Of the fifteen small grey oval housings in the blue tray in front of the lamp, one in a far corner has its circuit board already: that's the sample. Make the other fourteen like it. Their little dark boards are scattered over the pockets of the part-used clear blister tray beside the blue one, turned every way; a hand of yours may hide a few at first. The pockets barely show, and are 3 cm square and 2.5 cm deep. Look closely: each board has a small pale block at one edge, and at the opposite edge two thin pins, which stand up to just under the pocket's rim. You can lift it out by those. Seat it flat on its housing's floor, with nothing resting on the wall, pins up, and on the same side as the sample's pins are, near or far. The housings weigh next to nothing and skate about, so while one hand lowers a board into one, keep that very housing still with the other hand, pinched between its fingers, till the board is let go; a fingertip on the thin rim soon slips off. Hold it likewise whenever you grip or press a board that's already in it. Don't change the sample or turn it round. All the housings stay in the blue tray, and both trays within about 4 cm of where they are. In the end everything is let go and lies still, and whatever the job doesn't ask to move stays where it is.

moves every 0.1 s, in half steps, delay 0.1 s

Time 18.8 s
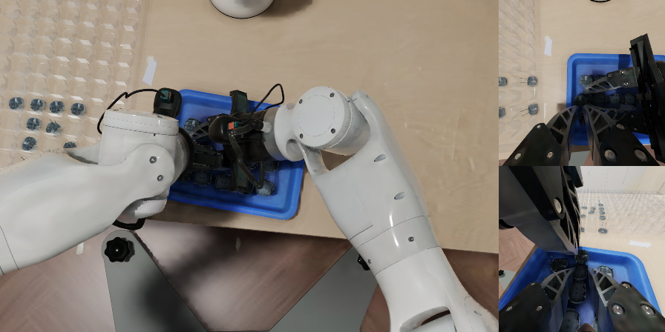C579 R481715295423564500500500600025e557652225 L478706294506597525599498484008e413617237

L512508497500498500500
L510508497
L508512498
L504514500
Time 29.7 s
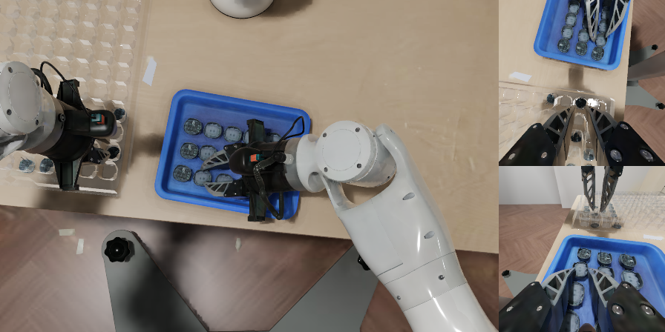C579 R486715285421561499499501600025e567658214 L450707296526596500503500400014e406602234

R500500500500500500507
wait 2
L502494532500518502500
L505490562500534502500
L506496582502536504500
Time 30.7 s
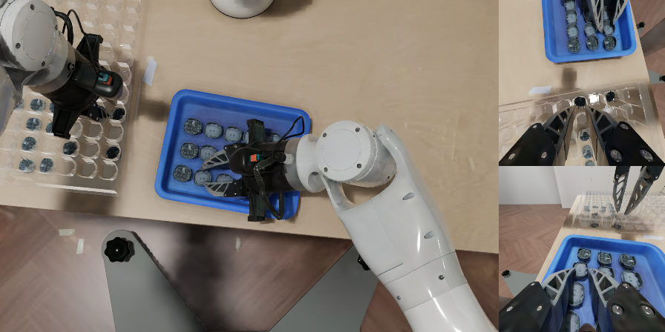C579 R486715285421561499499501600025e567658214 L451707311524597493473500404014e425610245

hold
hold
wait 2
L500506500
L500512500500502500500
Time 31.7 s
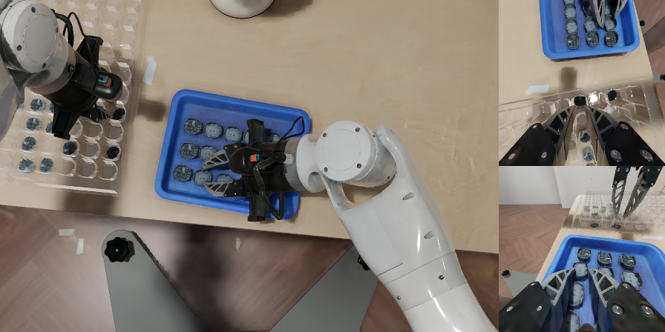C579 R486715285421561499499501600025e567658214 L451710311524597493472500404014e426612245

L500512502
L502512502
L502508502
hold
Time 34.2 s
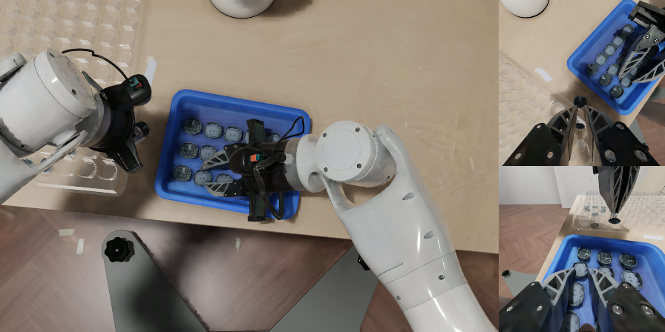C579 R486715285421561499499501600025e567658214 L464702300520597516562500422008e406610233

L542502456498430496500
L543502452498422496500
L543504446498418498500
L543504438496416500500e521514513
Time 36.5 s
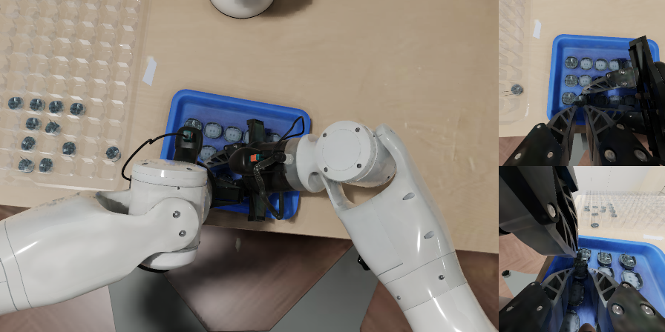C579 R486715285421561499499501600025e567658214 L485707283505596527599498487008e413624235

L506512500
L504514500
L502514498
L500512498
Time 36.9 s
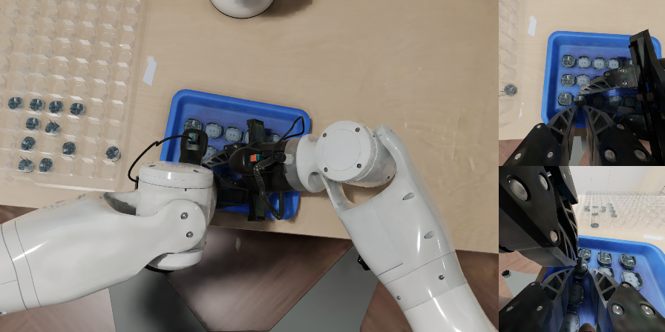C579 R486715285421561499499501600025e567658214 L485709283505596527599498487008e414626235

L500510500
L502508502
L502504502
hold
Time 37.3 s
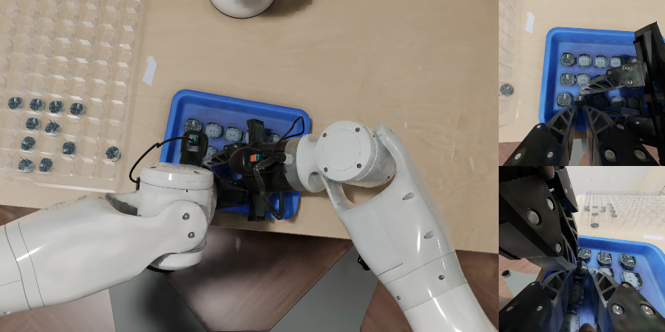C579 R486715285421561499499500600025e567658214 L486711283505596527599498487008e414626235

L504500500
L508500500
L506502500
L502504500
L502504500
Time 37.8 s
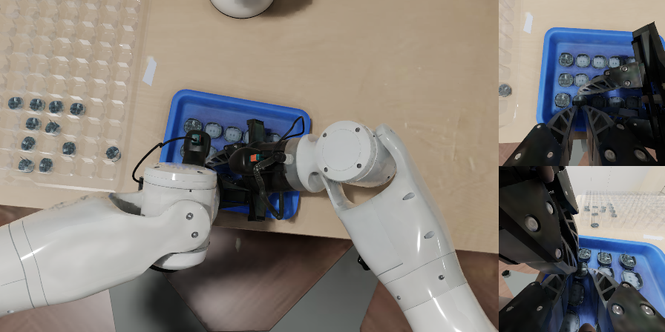C579 R486715285421561499499500600025e567658214 L486711283505596527599499488008e415626235

L500504500
hold
L500500500
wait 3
L500500500500500500507
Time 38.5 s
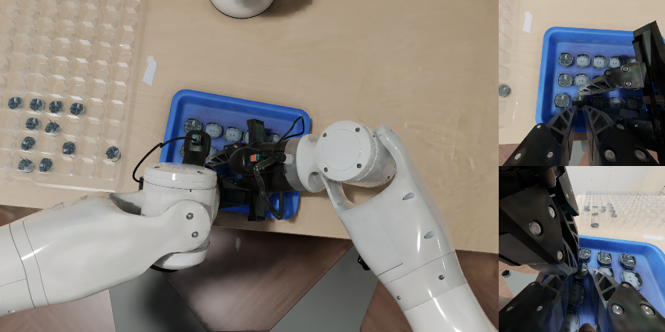C579 R486715285421561499499500600025e567658214 L486711283505596527599498488008e415627235

L500500500500500500507
L500500500500500500505
hold
hold
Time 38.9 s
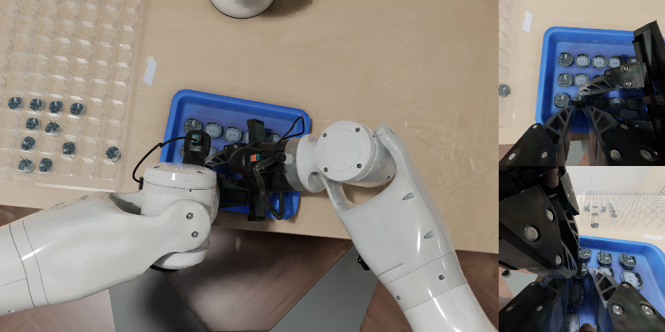C579 R486715285421561499499500600025e567658214 L486711283505596527599498488014e415626235

hold
L500490500
L500480500
L494472502
L486470507
R500500500500500500514 L473476515
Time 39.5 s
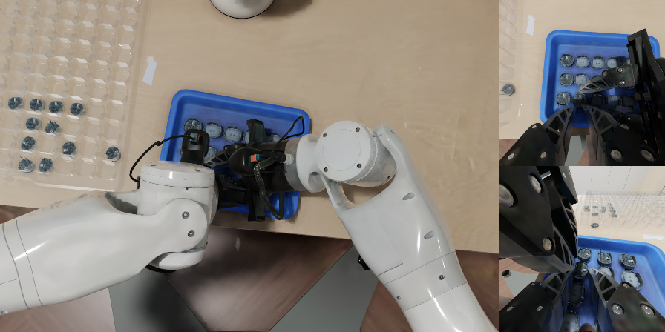C579 R486715285421561499499501600025e567658214 L485707283505596527599498487015e413625235

R500500500500500500507 L461482524502502500500
R502488504 L436490539504502502500
R506478508 L417496553
R514466507 L401500559504500502500
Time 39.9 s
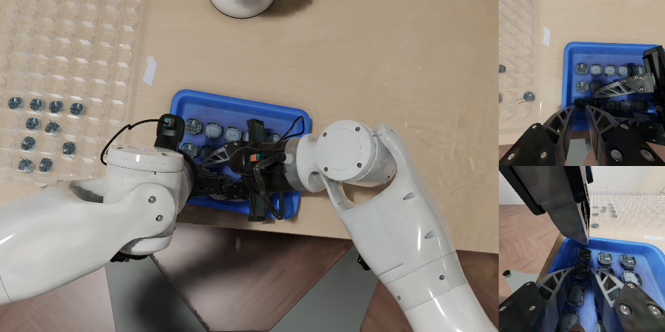C579 R487713285421561498499501600032e568658215 L474705289506596528599498485014e407622231

R518460503 L393500562504502502500
R521474519502504500500 L389502562504502502500e468496470
R524490535502508502500 L389502564504502502500e477498475
R526498545500510502500 L397504558
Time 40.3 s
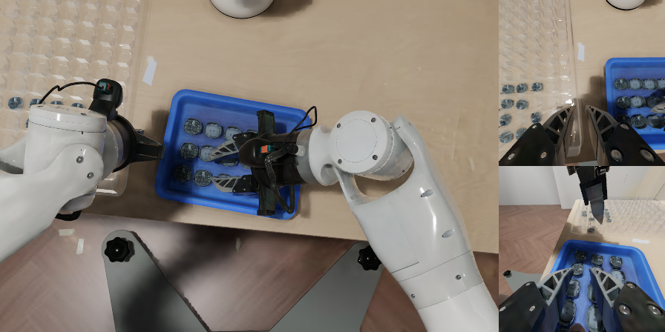C579 R491708288421561501501500600032e570657215 L453706302507595530598499481014e401619227

R524500545500510500500 L401502555502500502500
R513498527 L424502544
R505498510 L442508531502498502500
L471506516
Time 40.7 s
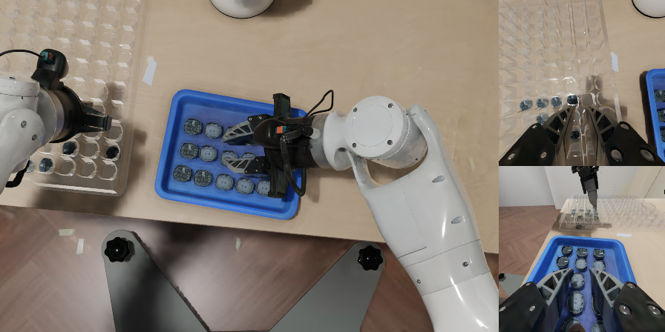C579 R494709294421561504506500600032e569655217 L438707311507595531598499480014e400619225

L488502505
hold
hold
R494500500 L500502502
R488504501 L498506502
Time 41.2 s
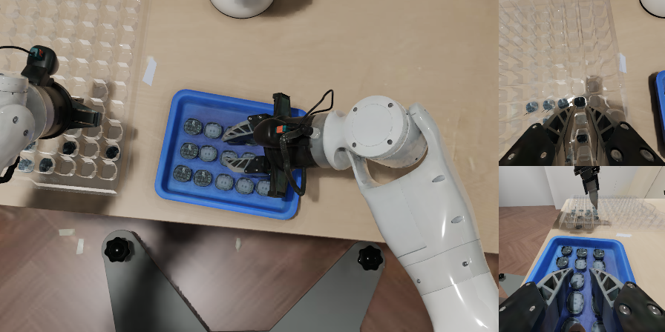C579 R494708294421561505506500600032e569655218 L436707311506595531598500480014e400619225

R486506501 L500508502502502500500
R486506501 L500508500
R488506501 L498508498
R490508501 L498508500e502488506
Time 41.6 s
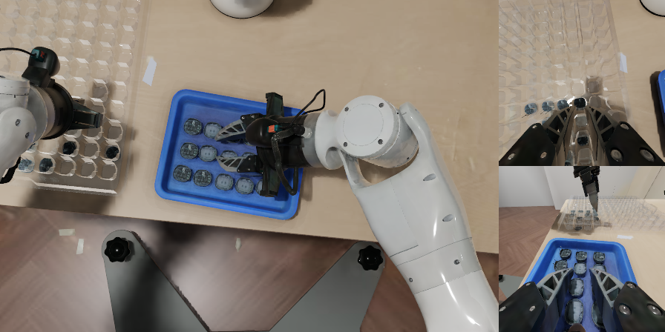C579 R491709294421561505506500600032e567655218 L437709311507594532598500479014e400618225

R490510501500502500500 L498510500e502486508
R490510499 L498508502
R490512497 L500508502
R492514498 L500510502
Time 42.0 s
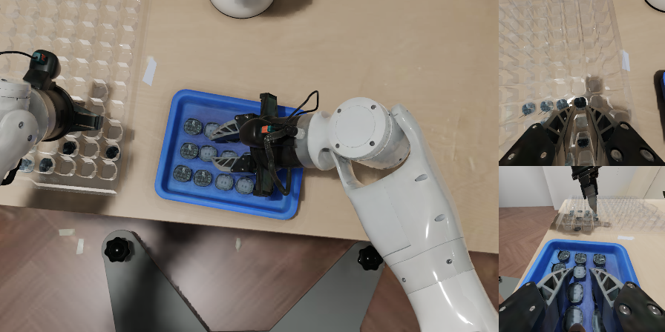C579 R489711295421561506507500600032e565656218 L436711311507594532598500480015e400618226

R494512498 L500514500
R498506500 L500510500
L500504500
hold
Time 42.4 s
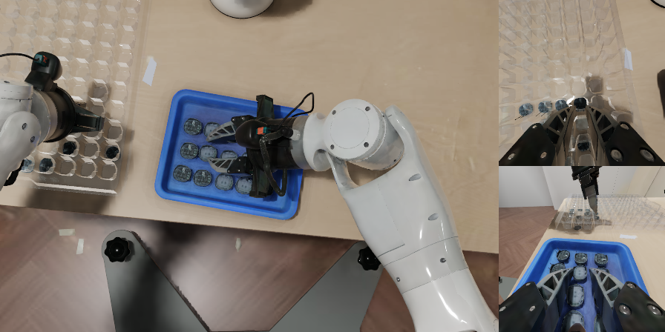C579 R488712295421561505507500600032e564656219 L436712311507594532598500480015e401618227

hold
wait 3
R500506500 L500500500500500500492
R500512498 L500500500500500500492
R502514498
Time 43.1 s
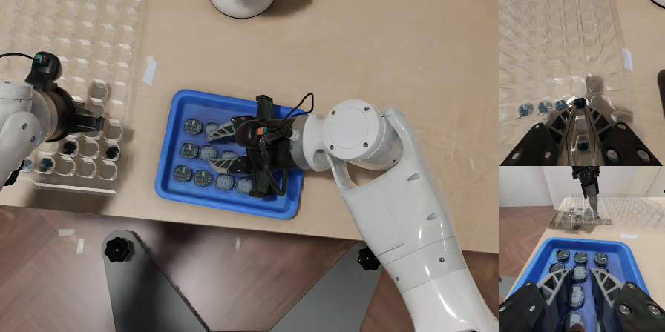C579 R488713295421561505507500600032e564656219 L436712311507594532598500480008e401618227

R500512498
R500508498 L500486500
L500470500
L500452502
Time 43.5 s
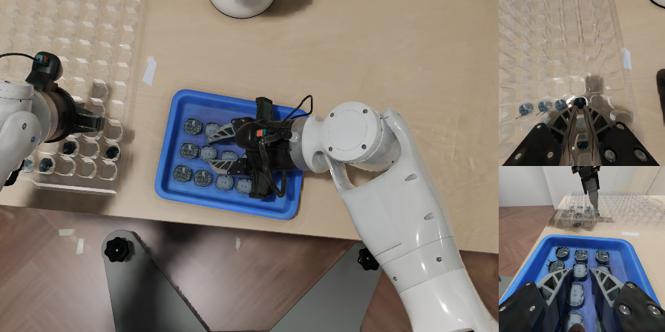C579 R488715295421561505507500600032e564656219 L436710311507595532598500479008e400617226

L498442502e488466497
L516458497e494472500
L530476490
L559494477500498500500
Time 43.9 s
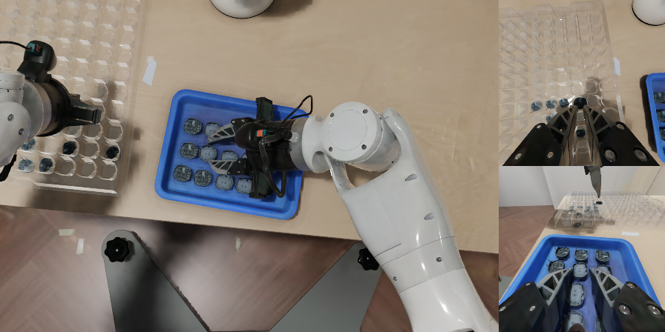C579 R488715294421561505507500600032e564656219 L439702310506595532598500480008e399613226

L581498472502496498500
R500500500500500500489 L598500463500498498500
R500500500500500500489 L600502461500498498500
R500500500500500500495 L604502460500498496500
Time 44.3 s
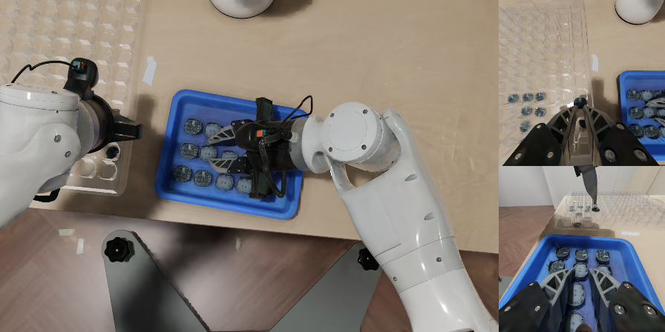C579 R488715294421561505507500600025e564656219 L457702304505594533599500484008e403615229

L602502459500496498500
L596502463
L592504465500498498500e539532522
L569508474e531532514
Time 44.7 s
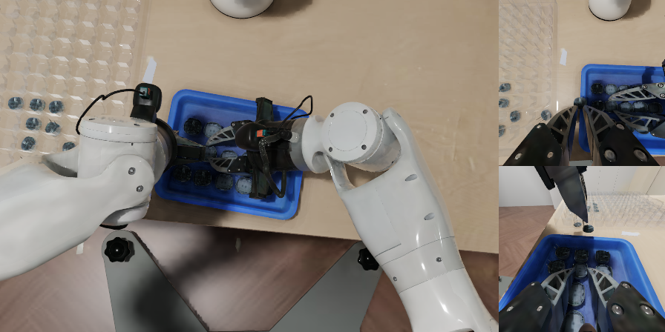C579 R488715294421561505507500600025e564656219 L475703297504594534599500488008e409618234

L555510477
L525504489
L508500496
hold
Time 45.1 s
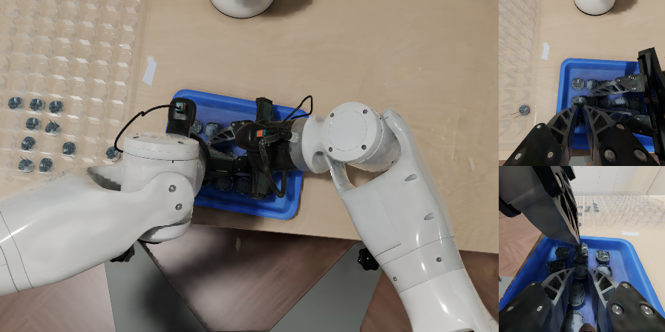C579 R488715294421561505507500600025e564656219 L482704294505594534599499488008e413622236

hold
L506502500
L510502499
L514504497
L512504499
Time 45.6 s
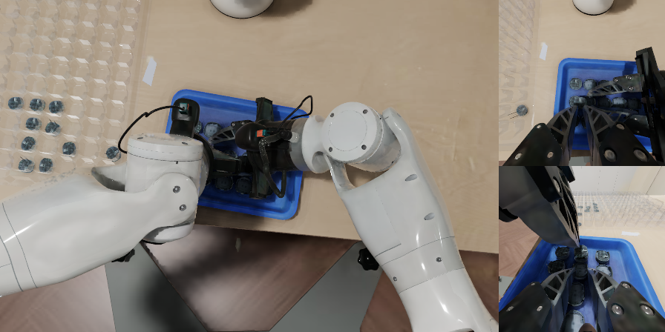C579 R488715294421561505507500600025e564656219 L484705293505594534599499488008e414622237

L512506497
L510508497
L510510497
L508510500
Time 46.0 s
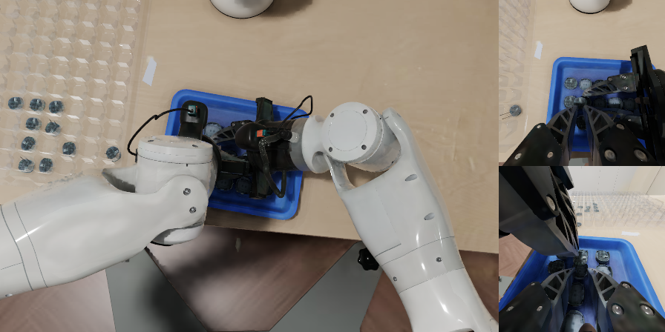C579 R488715294421561505507500600025e564656219 L486706293506594534599498488008e416623237

L506512500
L504514500
L504514498
L502512498
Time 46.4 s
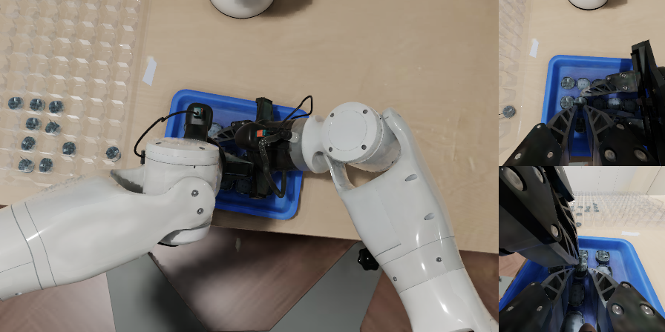C579 R488715294421561505507500600025e564656219 L487708293505594534599499488008e417625238

L502512500
L500512500
L500510500
L500506500
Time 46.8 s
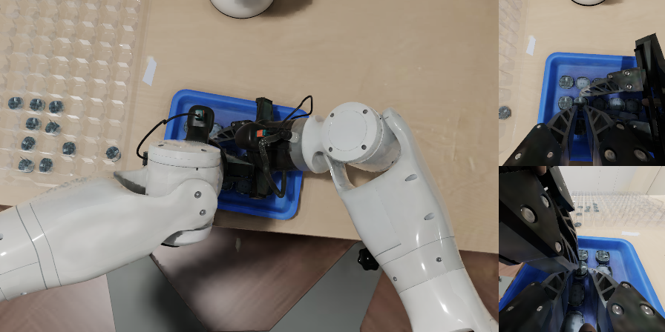C579 R488715294421561505507500600025e564656219 L487710293505594534599499488008e418625238

L502502502
L506500500
L500500500
L500500500
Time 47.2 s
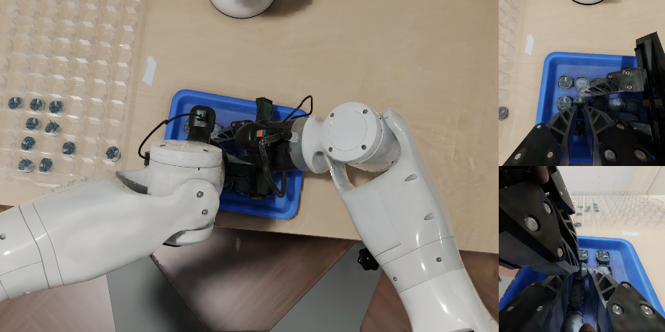C579 R488715294421561505507500600025e564656219 L488711293505594534599499488008e419626238

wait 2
L500500500
L502500500
L504500500
L504500500
L502502500
L502504500
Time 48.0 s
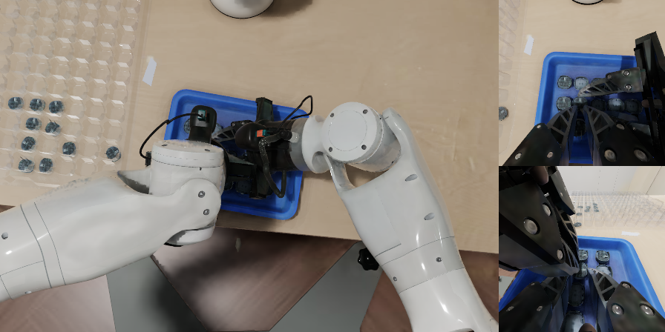C579 R488715294421561505507500600025e564656219 L488711293505594534599499488008e419626238

L500504498
L500504498
hold
hold
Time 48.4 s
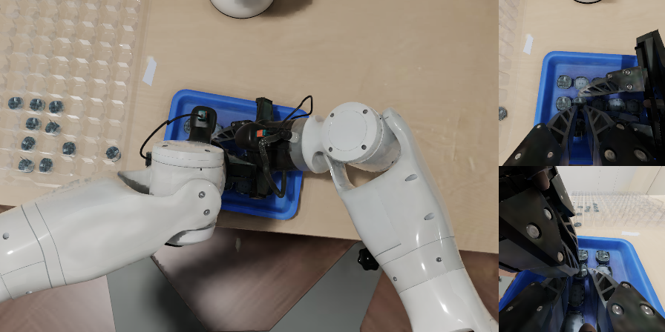C579 R488715294421561505507500600025e564656219 L488711293505594534599499488008e419626238

hold
hold
L500500500
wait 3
L500500500500500500507
L500500500500500500507
L500500500500500500505
hold
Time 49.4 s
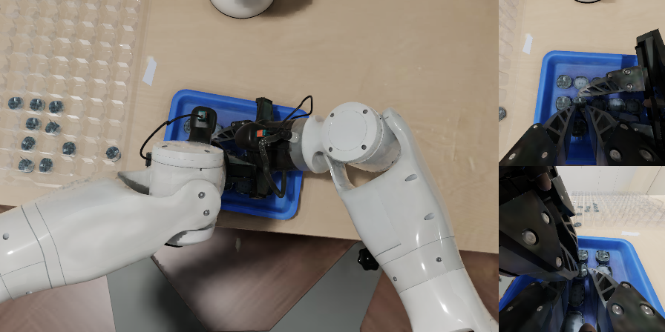C579 R488715294421561505507500600025e564656219 L488711293505594533599499488014e419626238

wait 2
L500488500
L500478500
L494472504
L486472507
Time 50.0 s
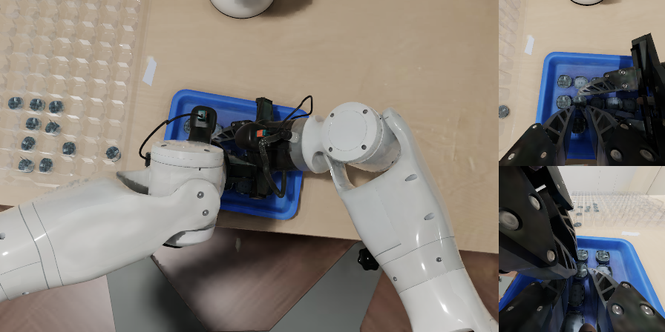C579 R488715294421561505507500600025e564656219 L488708293506594533599498488014e417625238

R500500500500500500507 L474476503
R500500500500500500507 L468482502
R504490504500500500505 L448492501500486500500
R506478508 L432496500500474500500
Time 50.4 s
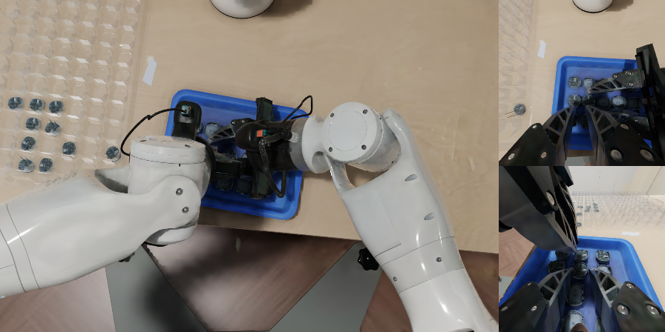C579 R488715294421561505507500600031e564656219 L481705293504594533600498492014e413623235

R512464507 L418500496498456502500
R516458503 L416502496496442500500
R523472517502500498500 L416502496498434500500e481516477
R524488533500498496500 L412502499498428500500e483514479
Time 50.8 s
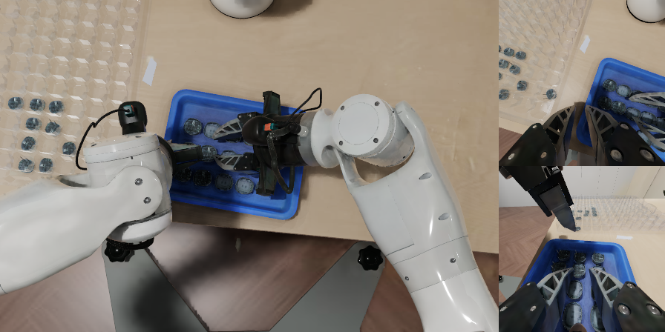C579 R492709296421562505507500600032e566654220 L463705292490595531595499532014e407623231

R524496543500498494500 L414504495496428498500
R522500545502498494500 L410500499496428500500
R513500527 L412500499498426498500
R505496510 L412502499498426498500
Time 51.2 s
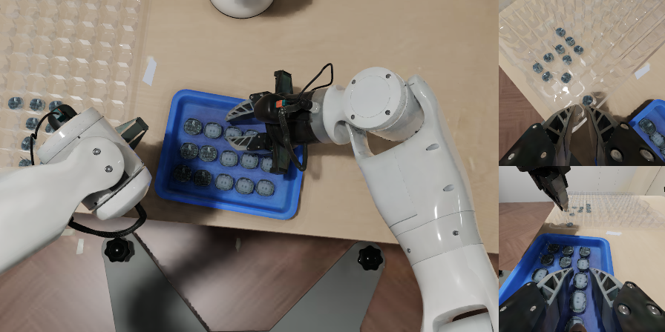C579 R496709303423564504505500600032e564649225 L446706291478595520564499576014e404624228

L416504496498432498500
L420506498498436498500
L438508497498450498500e492484500
L454506498500464500500e494482502
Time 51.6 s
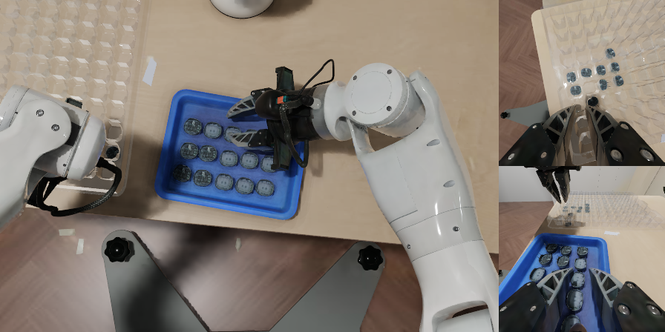C579 R496708303423564504505500600032e563649226 L431707290474596506524500597014e403624226

L472500503500484502500
L490500503
hold
hold
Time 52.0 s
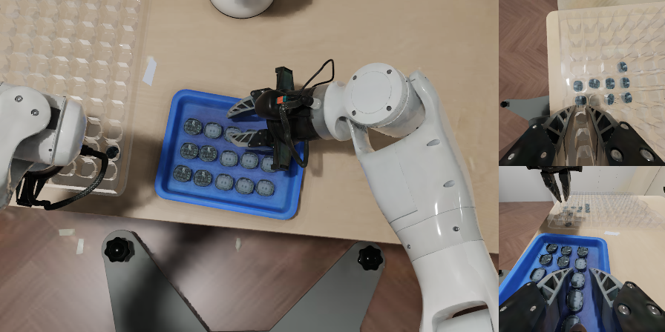C579 R496708303423564504505500600032e563649226 L428707290473596504517500599014e402622226

hold
R494502500 L500502502
R488504501 L500506500
R484506501 L500508500500504500500
R484506503 L500510498
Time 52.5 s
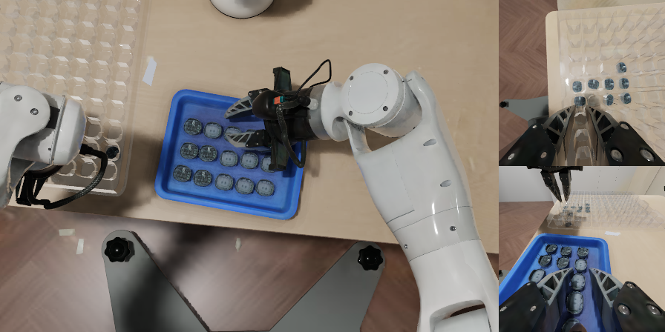C579 R494709303424564504505500600032e562649226 L428708291473596505518500598014e402622227

R488504503 L500510498e500488506
R488506503 L498510498e500486506
R488508501 L496506502
R486508501 L500508500
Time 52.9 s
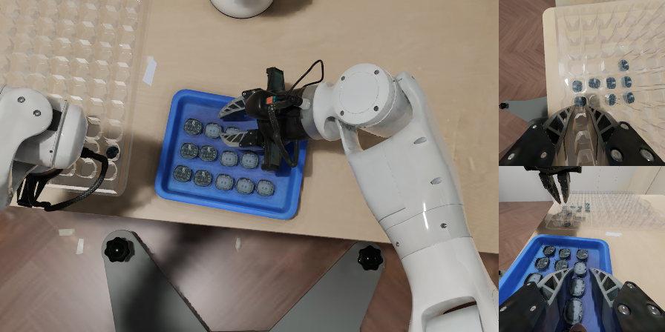C579 R492710303424564504505500600032e560648227 L427710290473596505519500598014e402621227

R488508501 L502510500
R490508501500498500500 L500514498
R492510500e487490511 L500516498
R496506502 L500510498
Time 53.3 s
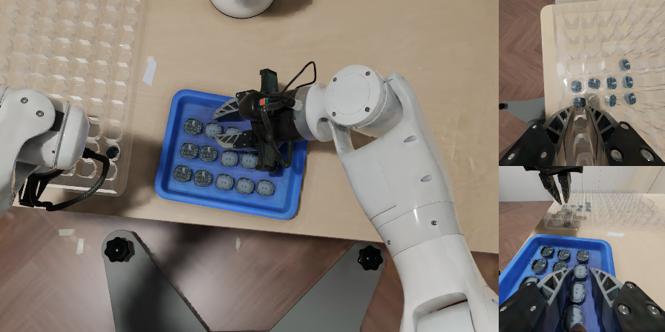C579 R490712304423564503504500600032e558648228 L427712291473596505519500598014e403622227

L502504498
hold
R496498500
R496498500
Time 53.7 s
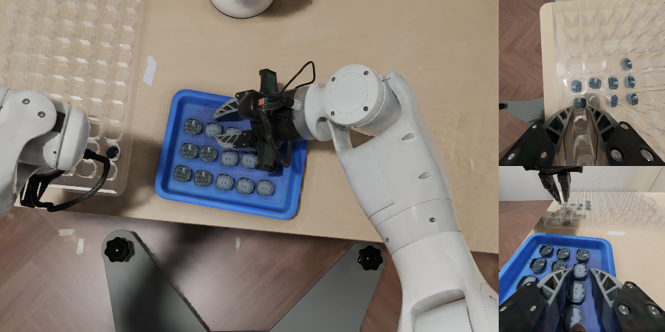C579 R491713304424565503504500600032e557647229 L428712290473596505519500598014e403622227

hold
hold
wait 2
R500506500 L500502500500500500492
R500510500 L500502500500502500492
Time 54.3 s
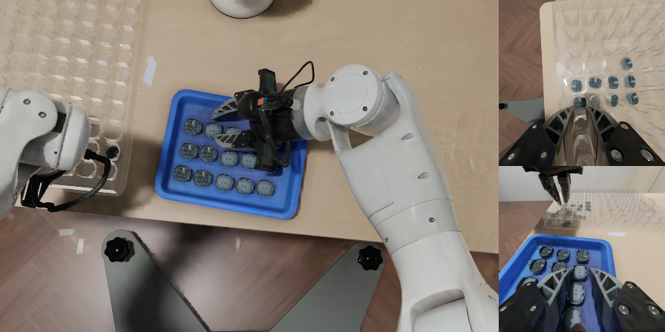C579 R490713304423564503504500600032e557647229 L428712290473596505519500598011e403622227

R500512500 L498500500
R500512500
R502506500 L498484500
L498470500
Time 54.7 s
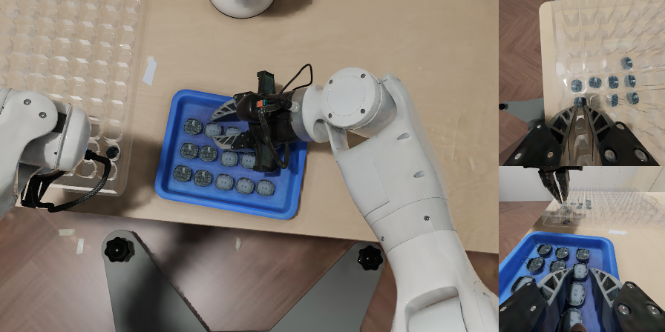C579 R490715304423564503504500600032e556647229 L428712290473596505520501598008e403621227

L500452502
L500444502
L513458509502512500500
L527476513502526500500
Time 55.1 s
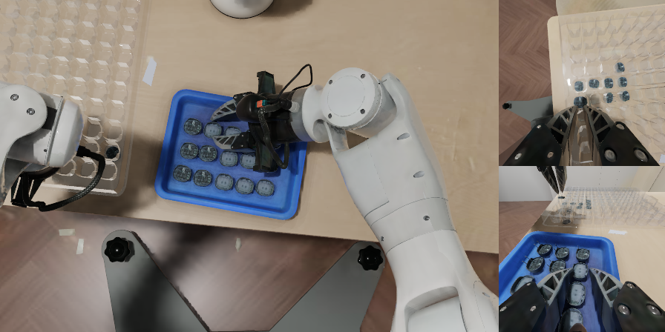C579 R490715304423564503504500600032e556647229 L428703290473596506523500597008e401618227

L551492513502546500500
L569498516502560500500e513486517
L579500516502568500500e517486521
L581498520502574502500
